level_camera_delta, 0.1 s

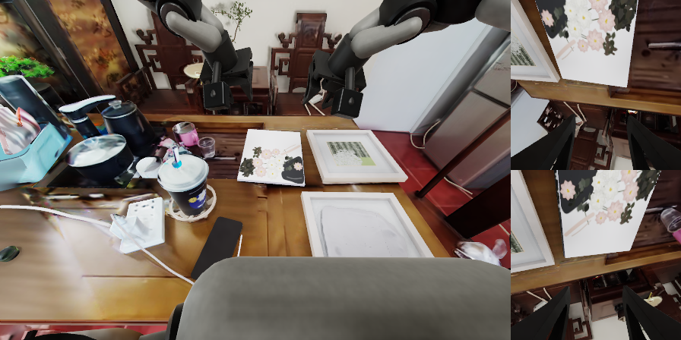R 142 190 407, -23 90 37, -97 -24 -1, 46. L -34 190 427, 29 90 32, -95 23 19, 46. Base. Camera 432, 0 72 69, 100 0 0

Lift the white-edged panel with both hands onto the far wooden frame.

R505550512503501499499 L501549511504500499499
